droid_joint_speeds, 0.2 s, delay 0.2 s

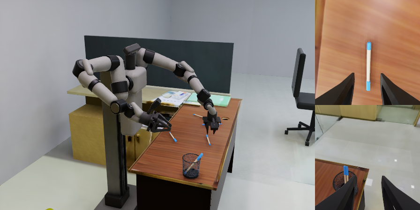R joints -109 101 -121 -99 85 -12 -22, 402 -435 299, 93 19 -32, 20 -98 0, 35. L joints -72 7 -78 -68 21 67 -53, 530 34 83, -3 8 -100, -95 -31 0, 34. Torso joints 560. Base. Camera 748 -1625 857, -30 89 -34, 95 32 0

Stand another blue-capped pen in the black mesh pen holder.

[0.00, 0.00, 0.00, 0.00, 0.00, 0.00, 0.00, 0.61, 0.05, -0.01, 0.00, 0.02, -0.01, 0.00, 0.04, 0.61, 0.000, 0.000, 0.000, 0.00]
